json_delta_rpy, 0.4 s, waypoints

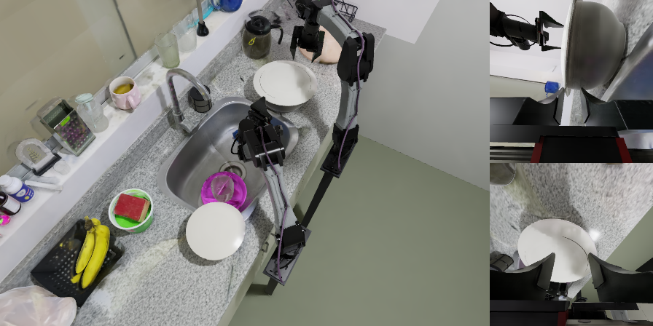R 307 -464 334, 15 -28 -95, -94 -33 -5, 72. L 357 -232 248, -15 -98 13, -8 -12 -99, 34. Camera -17 549 1223, 26 -44 -86, -86 -52 0

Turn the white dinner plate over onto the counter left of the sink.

{"right": {"position": {"x": 3.2, "y": -51.9, "z": -21.6}, "rotation": {"roll": 0.0, "pitch": 2.5, "yaw": -23.2}, "grip": 0.82}, "left": {"position": {"x": -5.6, "y": -6.2, "z": 13.0}, "rotation": {"roll": -1.3, "pitch": -3.2, "yaw": -0.5}}}
